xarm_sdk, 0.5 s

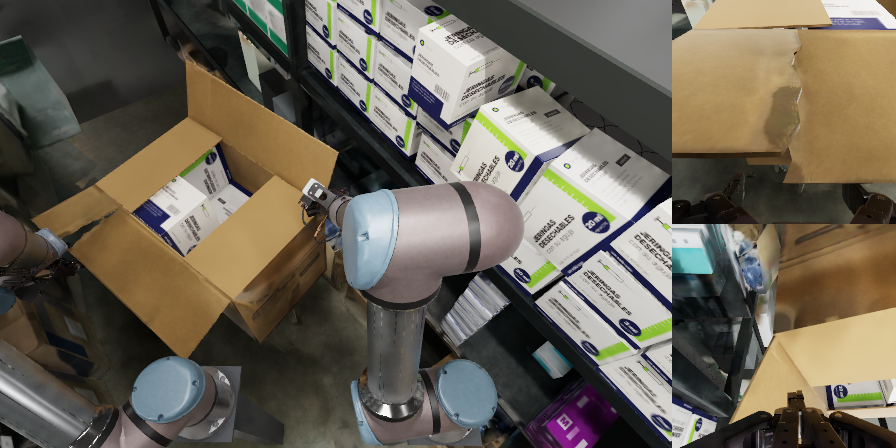R 510 22 108, 68 40 -61, -52 85 -2, 1. L 400 735 -52, 51 -39 -77, -61 -79 0, 88. Camera -114 -37 990, 52 1 -85, 1 -100 0
right.set_servo_cartesian([510.3, 21.5, 108.5, -177.8, 52.5, -146.8])
right.set_gripper_position(6)
left.set_servo_cartesian([400.3, 735.1, -51.7, -179.9, -40.1, -37.7])
left.set_gripper_position(850)

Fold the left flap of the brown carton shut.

right.set_servo_cartesian([518.7, -6.8, 120.0, -178.2, 55.7, -150.9])
right.set_gripper_position(0)
left.set_servo_cartesian([404.0, 732.4, -11.4, -180.0, -40.1, -37.6])
